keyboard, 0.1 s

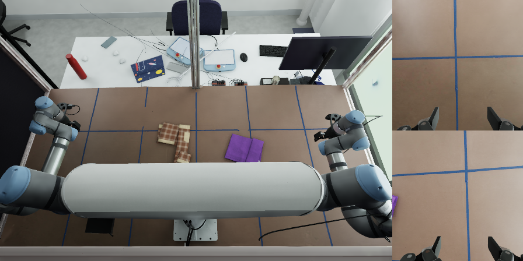R 756 1341 582, -9 100 2, 100 9 -5, 85. L -821 1330 663, 2 100 -4, 100 -2 -3, 85. Camera 1544, -2 90 44, 100 2 0

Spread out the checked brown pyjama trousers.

R> a18 f1 w3 l1 x11 L> d26 f1 x10
